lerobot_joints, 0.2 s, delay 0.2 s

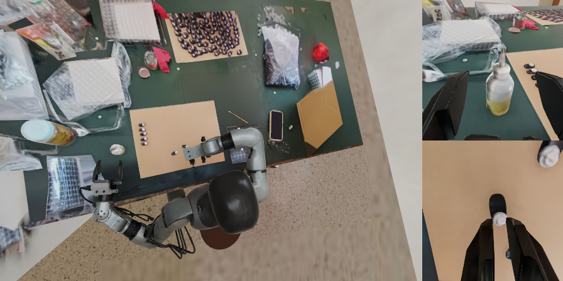R joints -110 -26 92 -14 95 70 -3, 183 -22 22, 0 -1 -100, 100 9 0, 11. L joints 22 30 57 -15 -43 17 -55, 191 341 120, 97 -20 -14, -20 -98 2, 61. Camera 176 168 847, 5 -29 -95, -17 -95 28
{"right_j1.pos": -110.1, "right_j2.pos": -25.9, "right_j3.pos": 92.2, "right_j4.pos": -14.4, "right_j5.pos": 95.0, "right_j6.pos": 70.5, "right_j7.pos": -2.8, "right_grip.pos": 14, "left_j1.pos": 22.3, "left_j2.pos": 29.7, "left_j3.pos": 57.3, "left_j4.pos": -14.6, "left_j5.pos": -42.5, "left_j6.pos": 16.7, "left_j7.pos": -55.3, "left_grip.pos": 75}

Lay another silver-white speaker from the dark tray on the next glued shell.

{"right_j1.pos": -109.8, "right_j2.pos": -26.0, "right_j3.pos": 92.2, "right_j4.pos": -14.7, "right_j5.pos": 95.0, "right_j6.pos": 70.4, "right_j7.pos": -3.0, "right_grip.pos": 10, "left_j1.pos": 22.3, "left_j2.pos": 29.7, "left_j3.pos": 57.3, "left_j4.pos": -14.6, "left_j5.pos": -42.5, "left_j6.pos": 16.7, "left_j7.pos": -55.3, "left_grip.pos": 75}
